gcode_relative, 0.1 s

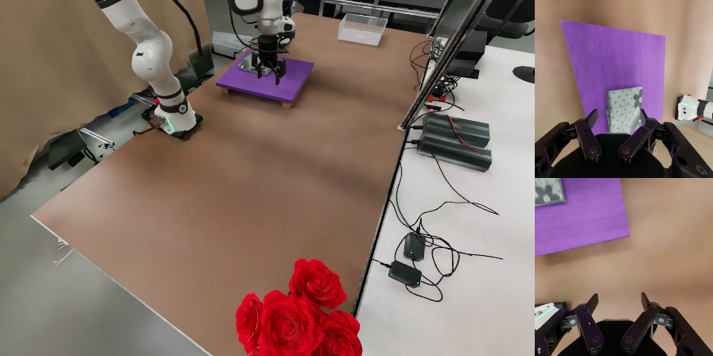R 381 -322 257, 0 0 -100, 100 -8 0, 90. L 173 155 217, -3 -48 -88, -1 -88 48, 89. Camera 816 -1091 779, -30 50 -81, 87 49 -2

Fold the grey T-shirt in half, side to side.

T2 G91 G1 X2.9 Y1.8 Z3.2 A1.2 B-0.3 C0.4 S89.2
